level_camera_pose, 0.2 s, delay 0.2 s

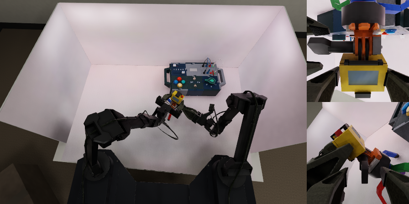R 168 802 327, -78 -1 62, 34 83 45, 48. L 124 758 371, 59 33 74, -78 0 62, 60. Camera 922, -1 91 42, 100 1 0
R542701332422499562534583545048 L531690343559533574422500562060

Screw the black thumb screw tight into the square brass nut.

R543700331422498563536580547048 L531690343559533574422500562049
